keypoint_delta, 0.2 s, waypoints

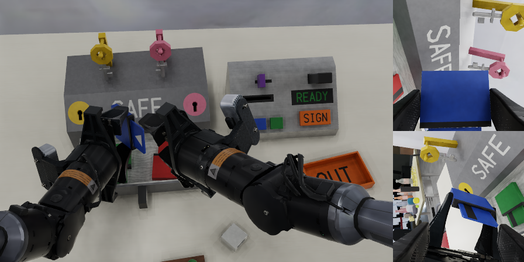R -54 541 342, -65 44 62, 36 90 -26, 61. L -121 592 386, 29 36 89, -3 -92 38, 63. Camera 729, 0 84 55, 100 0 0

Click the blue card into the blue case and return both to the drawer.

R501498498498496501501504500 L496497507515560475493483504
